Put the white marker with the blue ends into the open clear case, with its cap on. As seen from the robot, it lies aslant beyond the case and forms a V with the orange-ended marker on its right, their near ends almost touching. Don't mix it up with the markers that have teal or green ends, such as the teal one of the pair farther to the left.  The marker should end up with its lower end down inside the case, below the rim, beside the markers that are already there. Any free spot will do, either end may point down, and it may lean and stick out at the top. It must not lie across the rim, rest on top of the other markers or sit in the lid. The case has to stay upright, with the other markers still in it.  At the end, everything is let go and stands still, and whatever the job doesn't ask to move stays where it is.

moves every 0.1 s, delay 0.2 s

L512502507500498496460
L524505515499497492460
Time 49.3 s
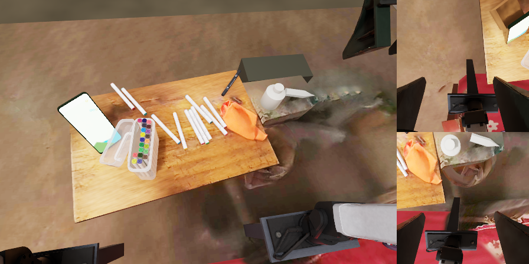C565 R578558316491586550599501516087 L403561293492589545599502513087

L534509521498495489462
L537510525498493488483
L538507527499492487490
L528503520500492490500
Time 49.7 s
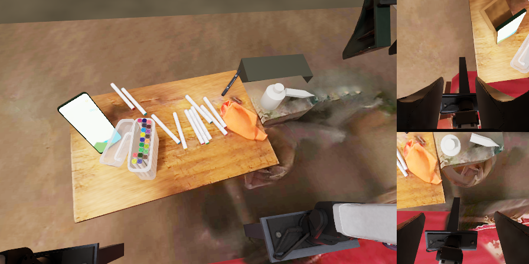C565 R578558316491586550599501516087 L410564297497591542599496515036

L529502521500492490500
L532503522500492490500
L538505526499492489500
L529504520499493490500
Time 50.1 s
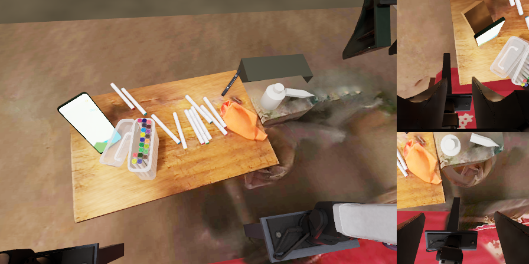C565 R578558316491586550599501516087 L419568303503593537597488521031

L529505519498493491500
L532506520498493491500
L539509523497493490500
L531507518498494492500
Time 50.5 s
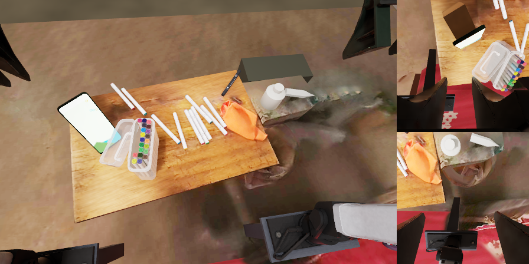C565 R578558316491586550599501516087 L428573309508594533595483528031

L530508517497493492500
L532509518497492492500
L538514520495492492500
L531511516496494493500
